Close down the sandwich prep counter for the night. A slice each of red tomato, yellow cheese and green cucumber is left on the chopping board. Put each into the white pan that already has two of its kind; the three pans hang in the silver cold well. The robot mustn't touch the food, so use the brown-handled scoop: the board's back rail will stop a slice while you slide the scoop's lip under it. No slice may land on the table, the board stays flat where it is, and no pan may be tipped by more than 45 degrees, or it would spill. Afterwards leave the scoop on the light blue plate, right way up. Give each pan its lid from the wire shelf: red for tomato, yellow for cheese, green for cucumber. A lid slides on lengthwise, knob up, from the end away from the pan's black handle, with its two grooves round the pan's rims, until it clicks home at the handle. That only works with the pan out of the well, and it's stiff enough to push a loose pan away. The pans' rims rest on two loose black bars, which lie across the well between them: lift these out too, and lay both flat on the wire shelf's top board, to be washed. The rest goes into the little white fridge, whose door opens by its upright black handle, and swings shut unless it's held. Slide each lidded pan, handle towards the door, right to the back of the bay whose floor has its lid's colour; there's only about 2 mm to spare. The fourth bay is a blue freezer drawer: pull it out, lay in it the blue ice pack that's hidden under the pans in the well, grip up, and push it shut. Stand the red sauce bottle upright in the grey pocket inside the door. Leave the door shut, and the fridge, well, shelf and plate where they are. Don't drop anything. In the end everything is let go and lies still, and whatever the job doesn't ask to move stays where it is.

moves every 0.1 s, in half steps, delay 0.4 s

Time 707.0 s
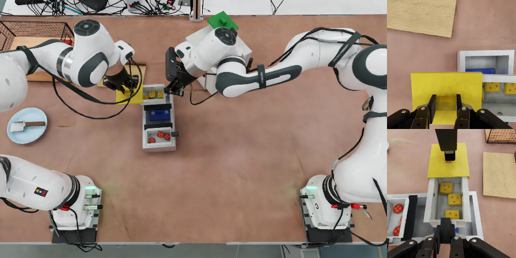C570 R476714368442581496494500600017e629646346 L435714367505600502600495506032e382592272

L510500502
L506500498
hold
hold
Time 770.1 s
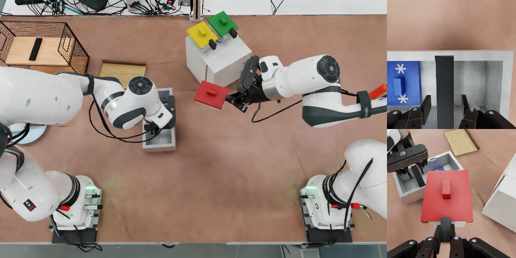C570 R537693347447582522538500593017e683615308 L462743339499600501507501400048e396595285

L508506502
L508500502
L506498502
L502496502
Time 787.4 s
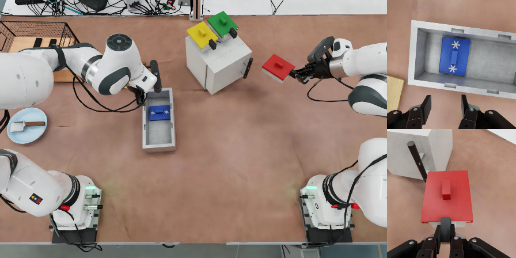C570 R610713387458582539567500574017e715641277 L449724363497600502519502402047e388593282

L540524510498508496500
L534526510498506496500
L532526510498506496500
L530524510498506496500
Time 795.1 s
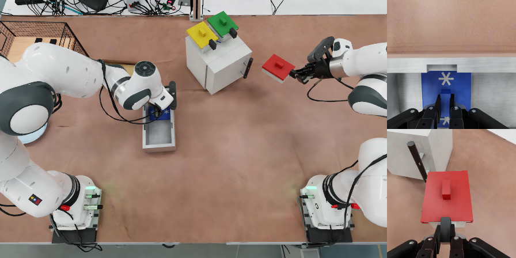C570 R610713387458582539567500574017e715641277 L461757363500600501507501400015e405605306

L502404496
L502398494
L504398492
L504400490496500496490
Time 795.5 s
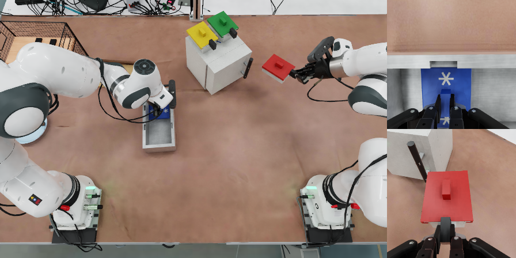C570 R610713387458582539567500574017e715641277 L461753364499600501507501400015e403603303

L514408482496502494490
L526412478494504494490
L550442462494506494490
L572466452494510494490
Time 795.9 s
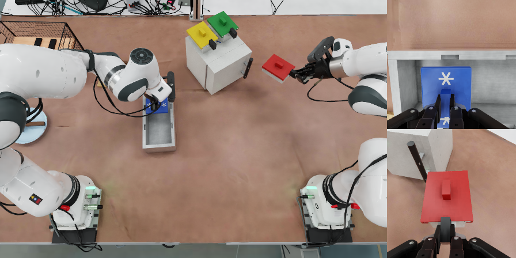C570 R610713387458582539567500574017e715641277 L460738364497600503507503400015e398598295

L590490444494512494490
L600502438492510494490
L604506438492508496490
L608508442492508496490
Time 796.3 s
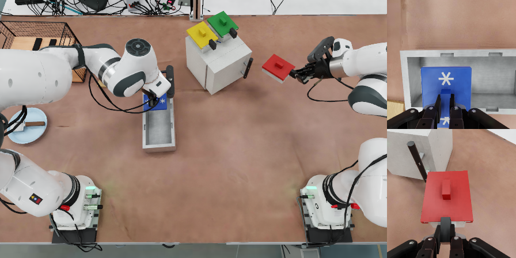C570 R610713387458582539567500574017e715641277 L461726362497600503506503400015e393595287

L610512444492508496490
L610516446492508496490
L608520448492508498490
L606520448492508498490
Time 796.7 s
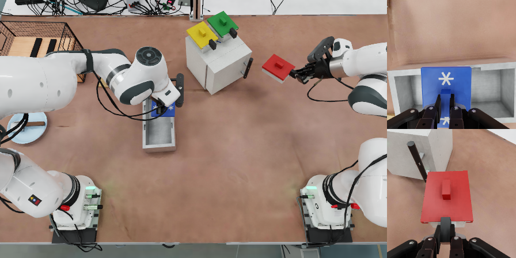C570 R610713387458582539567500574017e715641277 L472724352498600504499504400015e394595285

L606522450494508498490
L606524450496510500490
L606526450496510500490
L606530450496510500490
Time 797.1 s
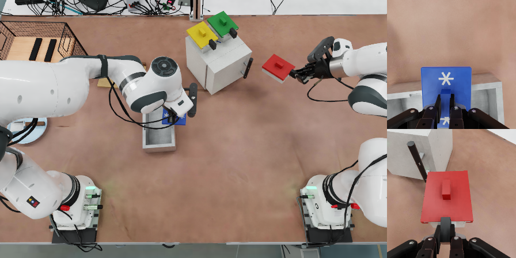C570 R610713387458582539567500574017e715641277 L484725343499600503494503400015e398596286

L606532450494510500490
L604536450494508500490
L604538450494508500490
L604540450496508500490
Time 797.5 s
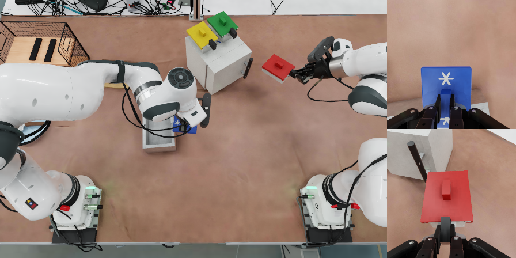C570 R610713387458582539567500574017e715641277 L495726335500600503489503401015e403598288

L604544448496510500490
L604544448496510500490
L604546446494508502490
L602548446494508502490
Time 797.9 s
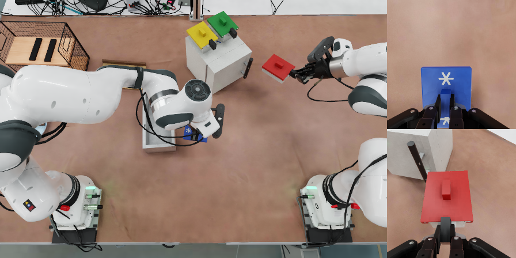C570 R610713387458582539567500574017e715641277 L507729327500600502484502401015e410601291

L602550446494508500490
L602550446496508500490
L602552446496508500490
L602552446496508502490
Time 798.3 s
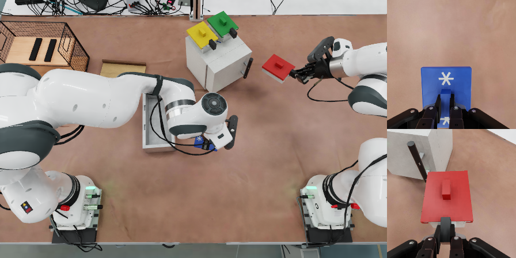C570 R610713387458582539567500574017e715641277 L518733319500600503478503402015e418606293

L602552446496508502490
L600552446496508502490
L594560450496508500490
L584566458496506500490
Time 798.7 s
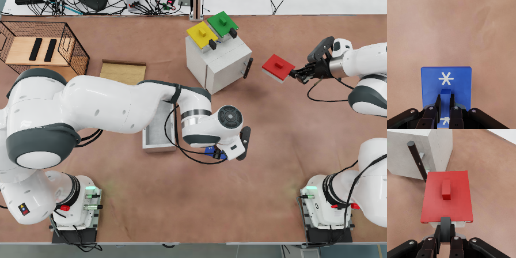C570 R610713387458582539567500574017e715641277 L529738311500600503473503404015e426612294

L566562468496504502490
L548566482
L534562494
L526560500
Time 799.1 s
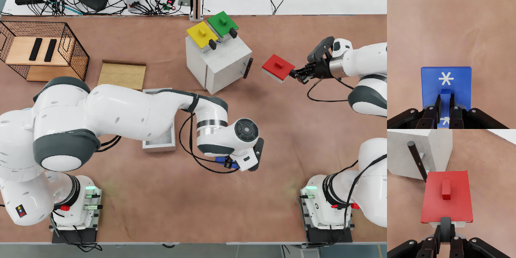C570 R610713387458582539567500574017e715641277 L540742303500600502468502405015e434619294

L520554500
L520550498
L522540496
L522540496
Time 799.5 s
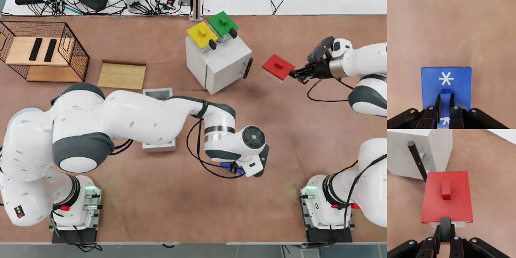C570 R610713387458582539567500574017e715641277 L545749300500600501466501406015e439625295

L524540496
L522544496
L524546496
L524542496
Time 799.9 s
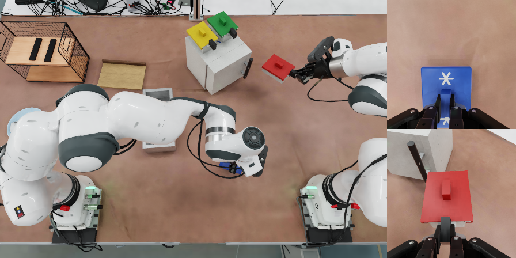C570 R610713387458582539567500574017e715641277 L545752301498600501467501406015e441627295

L524536496
L524532496
L522528496
L520526496
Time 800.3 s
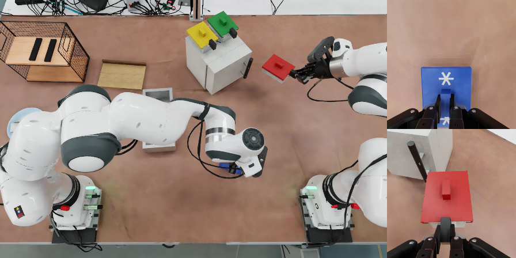C570 R610713387458582539567500574017e715641277 L545754301498600501467501406015e441628295

L514520498
L508510500
hold
L498494502
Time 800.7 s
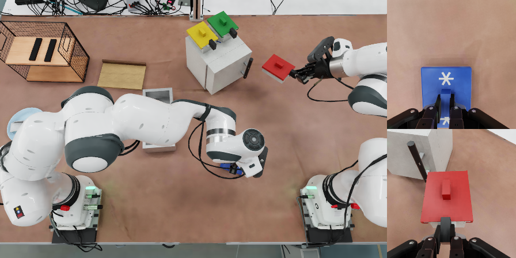C570 R610713387458582539567500574017e715641277 L546756301499600501467501406015e443630295

L496494500
L494494500
L494496500
L492496500
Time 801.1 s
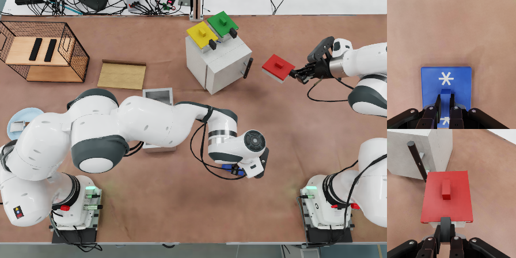C570 R610713387458582539567500574017e715641277 L548759300500600501467500406015e444633296

L492496500
L492496500
L492496500
L492496500
L492496500
L492498500
L494498500500500500521
L496500500500500500521
L498500500498500500521
L500502500498500500510
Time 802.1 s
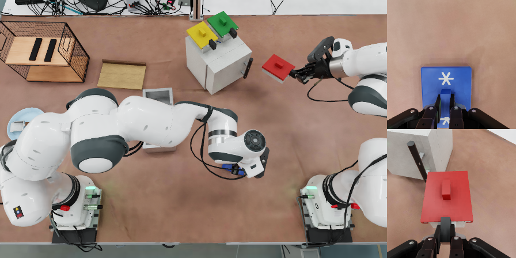C570 R610713387458582539567500574017e715641277 L548758300500600501467501406015e444632296

hold
L500504498
L502504496
L502504496
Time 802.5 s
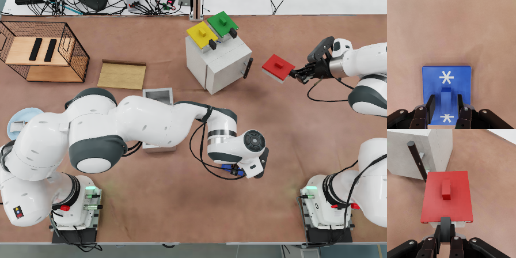C570 R610713387458582539567500574017e715641277 L548758300500600501467501406036e444632295

L504502496
L504502496
L504502496
L504472496
L504444496
L502416500
L498394506500498500500
L496390518500494498500
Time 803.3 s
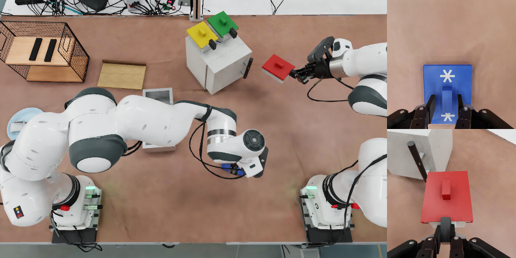C570 R610713387458582539567500574017e715641277 L547758301499600501467501406035e443631296

L494394528500490496500
L490410544498484492500
L486426556498478490500
L486438568498474488500
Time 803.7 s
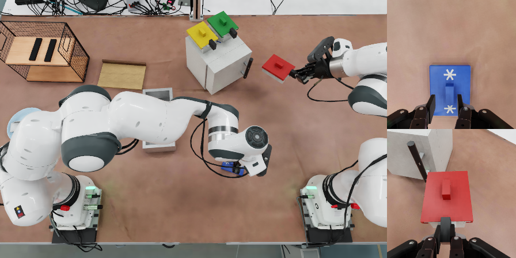C570 R610713387458582539567500574017e715641277 L549748301501600502468502405035e441627296

L490446572498472484500
L494448574500470482500
L494448574500470482500
L496448574500468482500
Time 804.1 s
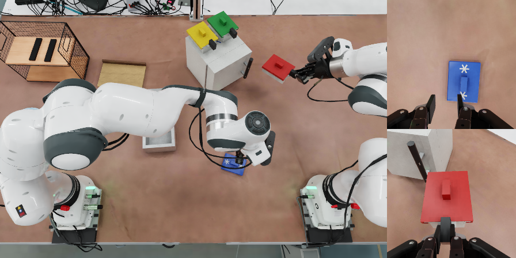C570 R610713387458582539567500574017e715641277 L550734309505600503474505404035e436621296

L496446574500468480500
L496444576500468480500
L496444578502468480500
L496444578502468482500
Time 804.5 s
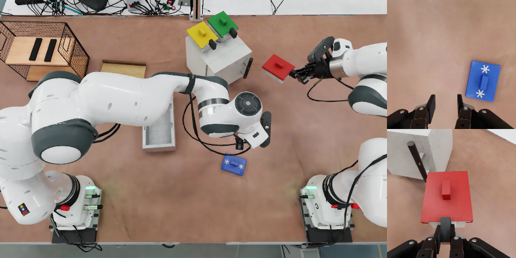C570 R610713387458582539567500574017e715641277 L549727322513599505487507401035e431617298

L498444578500468482500
L498444576500470480500
L500442578500470480500
L500444580500470480500
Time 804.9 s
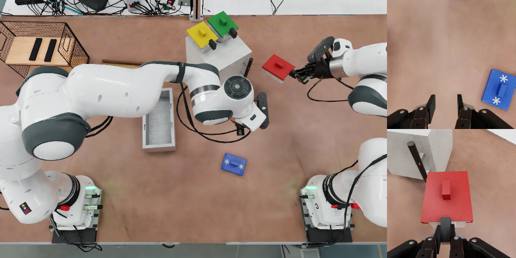C570 R610713387458582539567500574017e715641277 L550720334522597509502509400035e427614299

L500444580500468480500
L500442580500468480500
L504440580500468480500
L506440582500470480500
